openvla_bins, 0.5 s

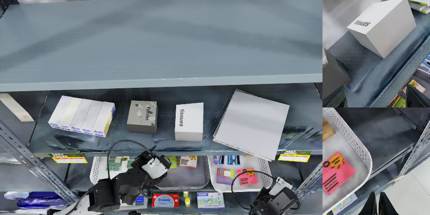R 450 344 1080, 42 -10 90, 82 47 -33, 6. L -5 161 910, 53 -55 65, 70 71 3, 60. Camera 1240, -8 -60 -79

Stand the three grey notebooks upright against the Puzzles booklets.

126 141 150 126 129 135 14 174 118 124 151 109 149 155
